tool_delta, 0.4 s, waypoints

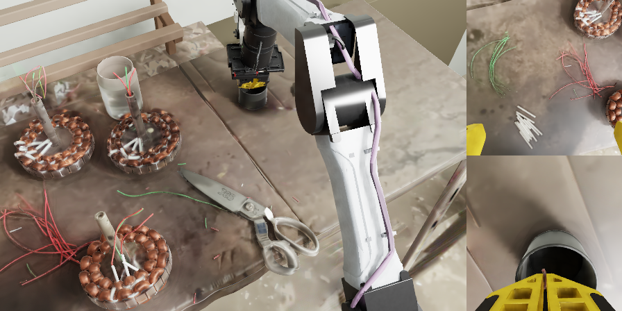R 38 651 702, -8 97 23, 99 5 14, 2. L -405 395 285, -14 88 45, 95 -1 31, 94. Camera 702, 0 78 62, 100 -1 0

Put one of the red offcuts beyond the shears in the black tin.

R503502500499501501498
